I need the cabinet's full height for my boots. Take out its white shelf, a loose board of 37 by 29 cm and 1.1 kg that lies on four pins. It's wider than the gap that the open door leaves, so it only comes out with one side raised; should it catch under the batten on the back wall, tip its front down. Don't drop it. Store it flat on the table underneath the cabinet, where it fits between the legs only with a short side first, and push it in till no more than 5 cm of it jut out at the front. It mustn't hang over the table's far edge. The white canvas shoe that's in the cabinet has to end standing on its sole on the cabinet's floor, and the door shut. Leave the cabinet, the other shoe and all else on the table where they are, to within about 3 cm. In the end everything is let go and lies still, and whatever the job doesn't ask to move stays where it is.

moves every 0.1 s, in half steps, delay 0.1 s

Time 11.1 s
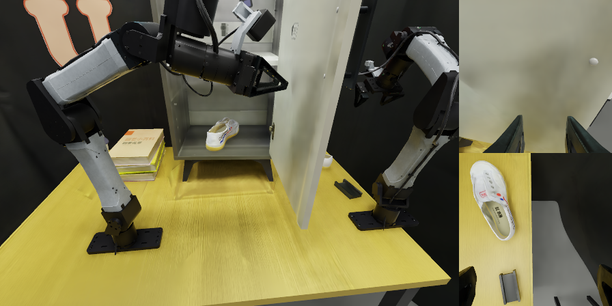C529 R628561453495587549599499512098 L524525362593530523524499403042

L440512556500472502500
L438510560500470502516
L435518564501468506516
L429522571501464508508
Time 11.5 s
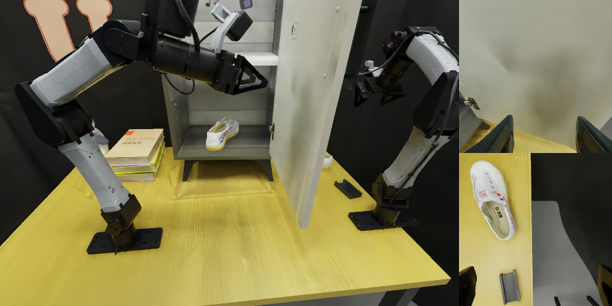C529 R628561453495587549599499512098 L514524370589530534536498407058

L448516555502472504500
L448514559500468504508
L445520567499464506508
L443518571499462506500
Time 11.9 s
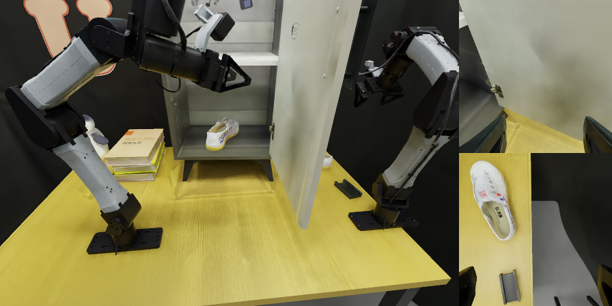C529 R628561453495587549599499512098 L506525378583532545548499412066

L436512576500460502509
L434512580500458504508
L441512573500460504500
L443512571500460504508
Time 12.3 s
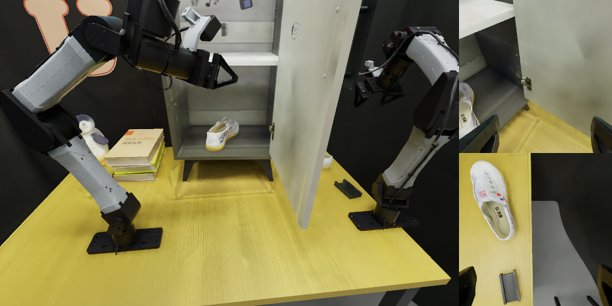C529 R628561453495587549599499512098 L496525389573533560564499423074

L438508574500458502508
L439504568502460502500
L435500568502460500508
L433498568500462500508
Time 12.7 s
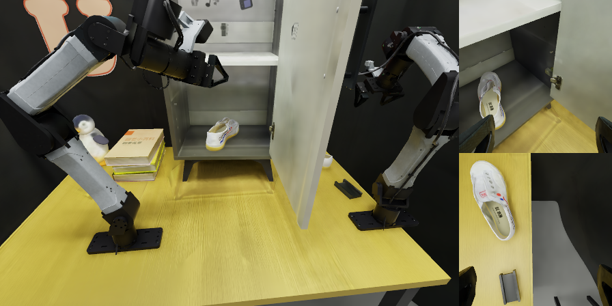C529 R628561453495587549599499512098 L489526399560535572577499436086

L435498564500462500500
L454496542502474500500
L460494534502478500508
L460496534502478500508
